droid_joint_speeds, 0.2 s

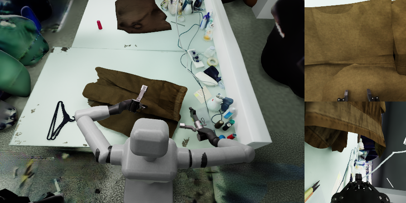R joints 41 76 -96 -101 -13 15 -44, 456 -313 124, 95 28 -14, 13 5 99, 0. L joints -75 42 95 -107 -119 27 55, 468 82 122, 50 -18 -84, -34 -94 0, 49. Camera -149 -1 1288, 49 1 -87, 5 -100 2

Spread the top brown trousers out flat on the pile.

[0.00, 0.00, 0.00, 0.00, 0.00, 0.00, 0.00, 1.00, 0.04, 0.02, 0.02, -0.02, 0.05, -0.04, -0.02, 0.30]
